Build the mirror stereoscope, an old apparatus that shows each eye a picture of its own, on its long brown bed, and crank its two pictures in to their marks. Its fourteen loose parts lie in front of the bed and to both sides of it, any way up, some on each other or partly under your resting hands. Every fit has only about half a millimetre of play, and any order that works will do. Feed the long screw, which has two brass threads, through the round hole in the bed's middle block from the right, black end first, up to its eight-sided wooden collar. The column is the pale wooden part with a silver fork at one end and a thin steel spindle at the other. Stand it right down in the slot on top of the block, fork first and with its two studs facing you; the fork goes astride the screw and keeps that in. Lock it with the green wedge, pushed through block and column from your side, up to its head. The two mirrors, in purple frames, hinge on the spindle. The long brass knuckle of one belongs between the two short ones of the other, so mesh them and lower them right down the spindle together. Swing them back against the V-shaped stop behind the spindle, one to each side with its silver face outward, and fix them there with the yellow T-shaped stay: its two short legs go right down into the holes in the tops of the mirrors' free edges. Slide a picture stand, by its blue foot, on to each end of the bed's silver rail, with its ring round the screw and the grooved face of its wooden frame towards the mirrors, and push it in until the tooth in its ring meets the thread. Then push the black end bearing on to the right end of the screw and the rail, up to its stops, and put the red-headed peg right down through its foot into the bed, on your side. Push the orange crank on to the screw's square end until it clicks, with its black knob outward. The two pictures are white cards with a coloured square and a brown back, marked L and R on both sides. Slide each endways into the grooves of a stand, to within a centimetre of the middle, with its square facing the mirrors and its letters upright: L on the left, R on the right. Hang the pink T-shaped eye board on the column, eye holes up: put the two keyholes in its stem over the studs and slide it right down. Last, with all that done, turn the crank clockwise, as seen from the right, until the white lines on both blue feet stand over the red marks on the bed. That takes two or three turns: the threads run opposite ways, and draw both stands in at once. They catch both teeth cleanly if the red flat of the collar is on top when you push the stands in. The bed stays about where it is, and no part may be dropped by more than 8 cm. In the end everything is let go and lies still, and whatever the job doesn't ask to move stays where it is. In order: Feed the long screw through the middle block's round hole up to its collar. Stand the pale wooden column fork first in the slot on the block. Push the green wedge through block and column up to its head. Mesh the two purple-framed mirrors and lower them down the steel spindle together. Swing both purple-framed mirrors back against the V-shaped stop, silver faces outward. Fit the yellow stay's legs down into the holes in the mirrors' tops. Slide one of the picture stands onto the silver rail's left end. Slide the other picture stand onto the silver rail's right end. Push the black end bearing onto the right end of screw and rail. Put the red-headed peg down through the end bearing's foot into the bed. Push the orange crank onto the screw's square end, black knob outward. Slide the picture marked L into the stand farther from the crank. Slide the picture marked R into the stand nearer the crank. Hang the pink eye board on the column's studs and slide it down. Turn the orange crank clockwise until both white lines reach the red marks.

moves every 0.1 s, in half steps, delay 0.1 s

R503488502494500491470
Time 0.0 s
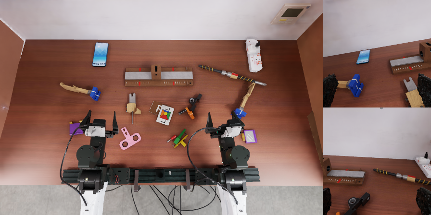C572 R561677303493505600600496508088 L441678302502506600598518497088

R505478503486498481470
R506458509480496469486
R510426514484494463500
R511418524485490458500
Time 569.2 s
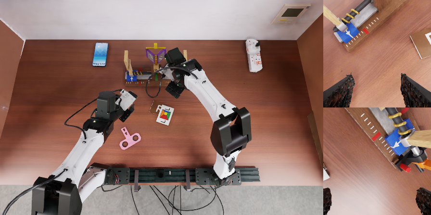C572 R523695342506596529560474576088 L462698321529572563576523439051

R473492482502466489500 L428464503491498484500
R477488487503472492500 L453466505497502486500
R479490488503472492500 L457462500499502483500
R479492484503470492500 L451460491496500481500
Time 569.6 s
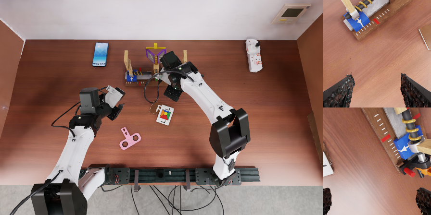C572 R520696339507596528548472583088 L451695320530575559580514441051

R476494479502466489500 L435452490497496479500
R478492486503472492500 L459458497504500483500
R480490487504472493500 L461456493506500480500
R481492485503470492500 L457454481504498476500
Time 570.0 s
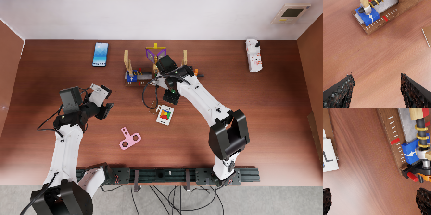C572 R517697335508596528535471589088 L441690318534574558583505445051

R477492480502464489500 L441442480505494474500
R480492487503472492500 L462450492511498481500
R477494480503466492500 L468448491513498480500
R476496474502460489500 L465446481511496476500
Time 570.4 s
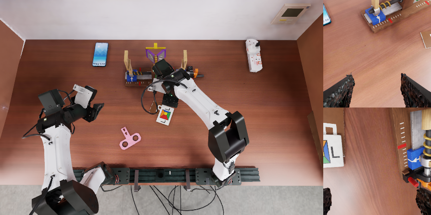C572 R515698332508596528521471593088 L433683315537570561587497451051

R470498466500450486500 L470454487509496482500
R467498463501446484500 L487466501512502489500
R468498464501446484500 L501484503507504493500
R471498464499446483500 L500490500504502493500
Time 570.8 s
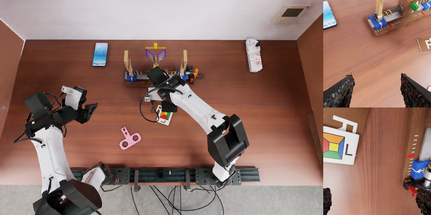C572 R511700326509595528498472596088 L429678313540566564588492453051

R475498466499444483500 L497492501502502494500
R475500466501444481500 L497494501502500494500
R476500464502444482500 L499494502
R476500464501444484500 L500496500
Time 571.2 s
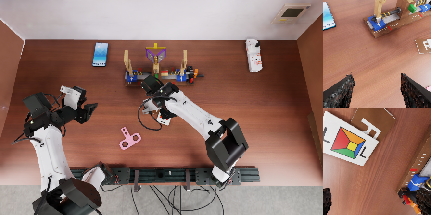C572 R507701319511595529471475592088 L429678313542564564588491452051

R478498464499446483500
R480498465499446483500
R481500463501444481500
R482502462501444481500
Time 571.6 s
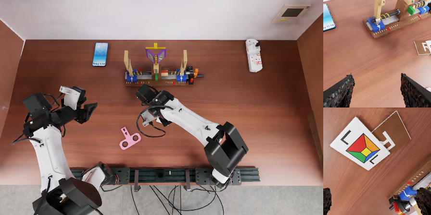C572 R505703313512595530446481582088 L429677313542564565587490452051

R483502464501444481500
R485500466499446483500
R485500466499446483500
R486500464499444483500
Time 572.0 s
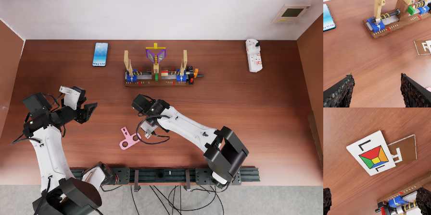C572 R503704306513594532425489565088 L429677313542564565587490452051

R486502464501444481500
R488504468499448483500
R490502479502460487500
R494506494501472491500
